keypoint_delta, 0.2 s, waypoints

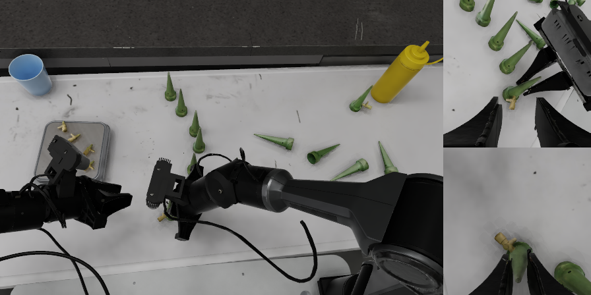R -39 661 188, -45 89 5, 16 2 99, 13. L -132 575 183, 73 61 31, 65 -45 -61, 29. Camera 718, 8 89 44, 100 -9 0

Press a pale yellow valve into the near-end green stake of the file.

R501501500499500486502501511 L500500500503498497497502503
